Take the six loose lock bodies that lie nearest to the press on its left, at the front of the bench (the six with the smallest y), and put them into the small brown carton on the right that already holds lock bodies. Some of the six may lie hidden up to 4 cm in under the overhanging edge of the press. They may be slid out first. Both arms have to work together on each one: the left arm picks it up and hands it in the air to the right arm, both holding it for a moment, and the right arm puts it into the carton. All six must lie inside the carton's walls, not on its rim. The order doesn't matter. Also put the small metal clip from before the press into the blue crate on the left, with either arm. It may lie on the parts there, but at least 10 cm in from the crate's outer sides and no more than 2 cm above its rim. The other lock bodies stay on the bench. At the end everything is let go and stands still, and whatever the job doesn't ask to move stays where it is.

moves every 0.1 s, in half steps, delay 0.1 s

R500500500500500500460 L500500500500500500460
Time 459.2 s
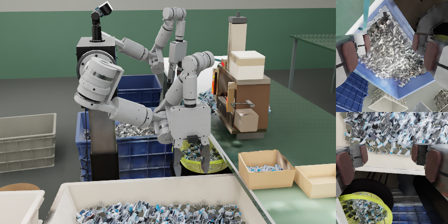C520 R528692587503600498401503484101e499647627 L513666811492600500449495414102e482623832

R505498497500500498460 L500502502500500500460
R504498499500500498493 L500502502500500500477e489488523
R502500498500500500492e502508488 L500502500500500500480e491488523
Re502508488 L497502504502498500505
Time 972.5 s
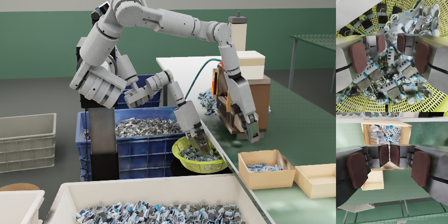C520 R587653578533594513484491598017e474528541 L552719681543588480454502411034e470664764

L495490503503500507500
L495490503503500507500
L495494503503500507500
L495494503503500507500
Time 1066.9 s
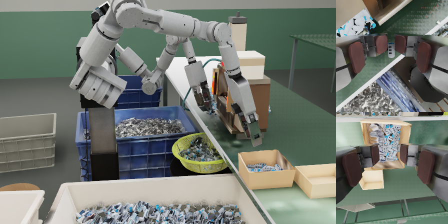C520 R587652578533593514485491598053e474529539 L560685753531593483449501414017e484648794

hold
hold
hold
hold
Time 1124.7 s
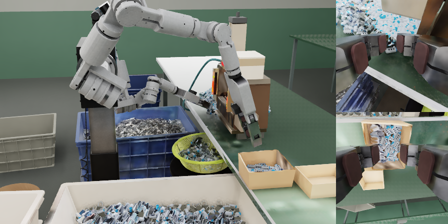C520 R587653578533593513485492598052e474528541 L561683765568550554561503421033e454676762

L500500500500500500507
hold
hold
L500500500500500500505
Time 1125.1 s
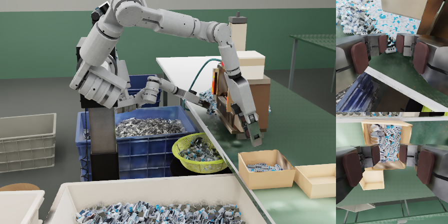C520 R587653578533593513485492598052e474528541 L561683765568550554561503421035e454676762

hold
hold
hold
L500500500500500500508
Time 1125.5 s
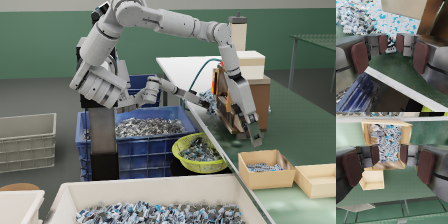C520 R587653578533593513485492598053e474528541 L562683765568550554561503421035e454676762

hold
hold
L500500500500500500506
hold
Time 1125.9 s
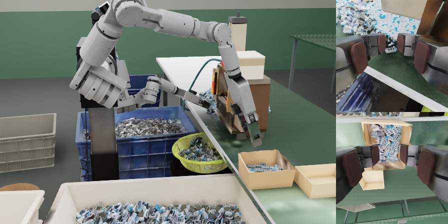C520 R587653578533593513485492598052e474528541 L562683764568550554561503421038e454676762

hold
hold
L500500500500500500506
hold
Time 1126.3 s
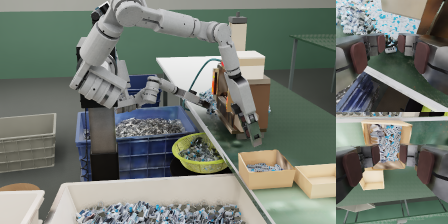C520 R587653578533593513485492598052e474528541 L562683764568550554561503421040e454676762

hold
hold
L500500500500500500506
hold
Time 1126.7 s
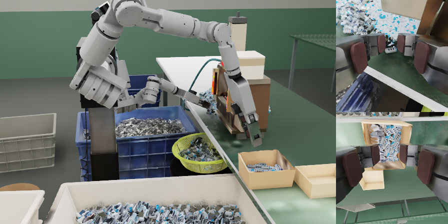C520 R587653578533593513485492598053e474528541 L562683764568550554561503420039e454676762

hold
hold
L500500500500500500509
hold
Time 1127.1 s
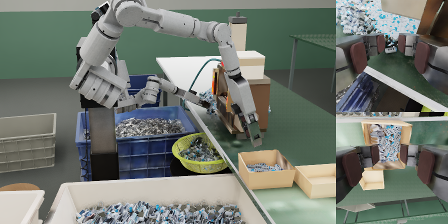C520 R587653578533593513485492598053e474528541 L562683764568550554561503420040e454676762

hold
hold
L500500500500500500505
hold
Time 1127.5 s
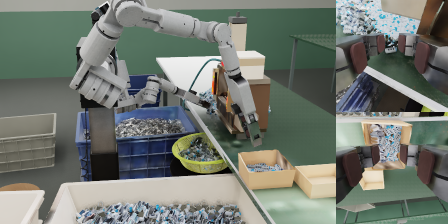C520 R587653578533593513485492598052e474528541 L562683764568550554561503420040e454676762

hold
L500500500500500500505
L500500500500500500506
hold
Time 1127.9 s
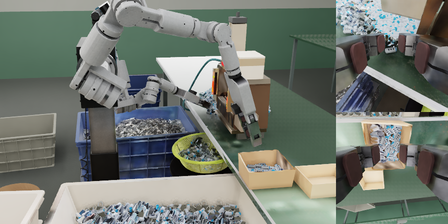C520 R587653578533593513485492598052e474528541 L562683764568550554561503420040e454676762

hold
hold
L500500500500500500507
hold
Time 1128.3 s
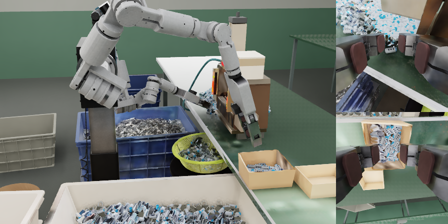C520 R587653578533593513485492598053e474528541 L562683764568550554561503420040e454676762

hold
L500500500500500500505
L502502500500500500484
L502502500500500500479
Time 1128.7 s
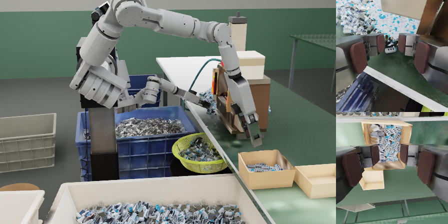C520 R587653578533593513485492598052e474528541 L562683764568550554561503420031e454676763

L504508511
L511512520
L513516522e485510508
L506510511e484508498
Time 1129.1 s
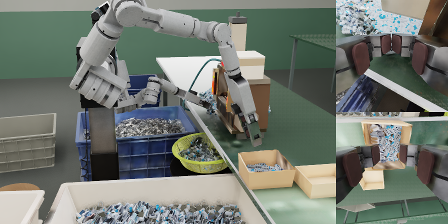C520 R587653578533593513485492598052e474528541 L563684766568550554560503420016e453677764

L501512504
L504514501
L502512500
L500510500
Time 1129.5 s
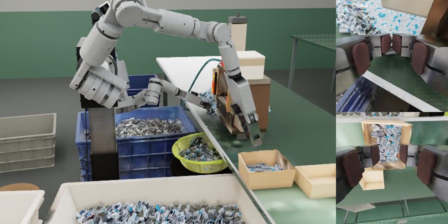C520 R587653578533593513485492598053e474528541 L564686767568550553560502420017e451678764

L502510500
L502510500
L500506502e487506492
L500506500e487506492
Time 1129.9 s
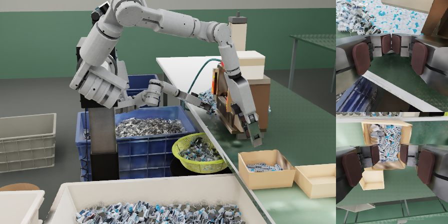C520 R587653578533593513485492598053e474528541 L564688768568550553560502420017e450679764

L490508499
L482502497
L480502497
L480502497
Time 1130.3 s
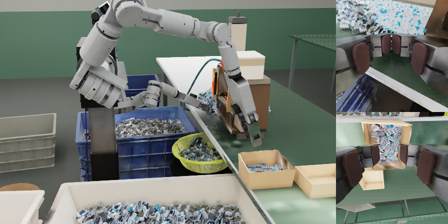C520 R587653578533593513485492598052e474528541 L562689768568550554561503421017e448680764

L480502497
L478502497e477508489
L480502497e476508486
L478504497
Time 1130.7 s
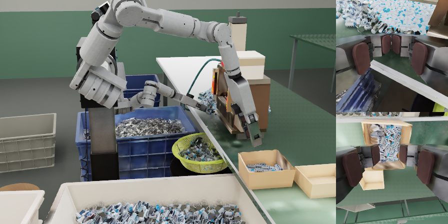C520 R587653578533593513485492598052e474528541 L557689768568550554561503421017e445681763

L488502496
L490502497
L486500498
L488502498
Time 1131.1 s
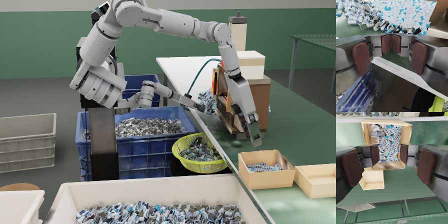C520 R587653578533593513485492598053e474528541 L554689767568550554561503421017e442682762

L494500499e484504488
L500496500e484502486
L500492498
L500484498
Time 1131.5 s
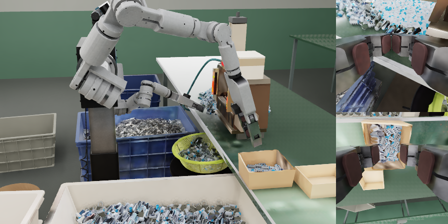C520 R587653578533593513485492598052e474528541 L553688766568550554560503420017e440683760

L500476498500500500521
L503472496500500500521
L503480494500500500506
L501490494
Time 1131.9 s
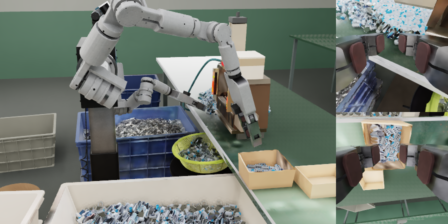C520 R587653578533593513485492598052e474528541 L553685766567550554561503421040e441681758

L501494494
L503496496
L502498498500500500506
hold
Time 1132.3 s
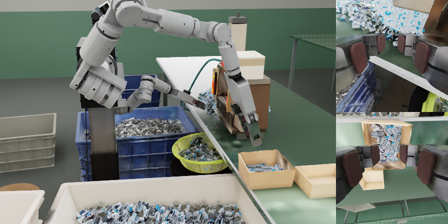C520 R587653578533593513485492598053e474528541 L553683765568550554561503421039e442681757

hold
hold
L500502500500500500507
hold
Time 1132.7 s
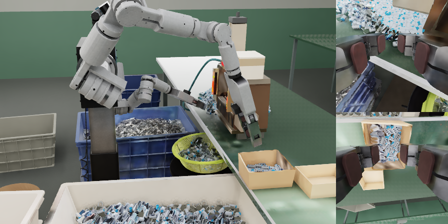C520 R587653578533593513485492598053e474528541 L553683765568550554561503421039e442680757

hold
hold
L500500500500500500507
hold
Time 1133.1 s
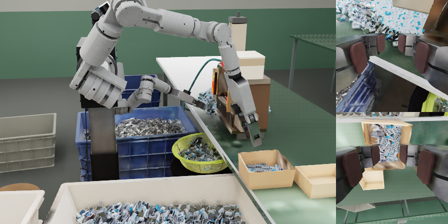C520 R587653578533593513485492598051e474528541 L553683765568550554561503421040e442680757

hold
hold
L500500500500500500508
hold
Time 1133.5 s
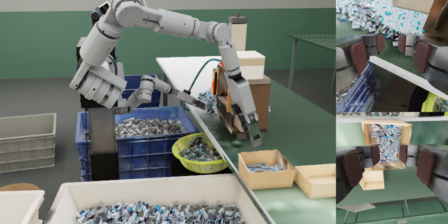C520 R587653578533593513485492598052e474528541 L553683765568550554561503421040e442680757

hold
L500500500500500500505
L500500500500500500505
hold
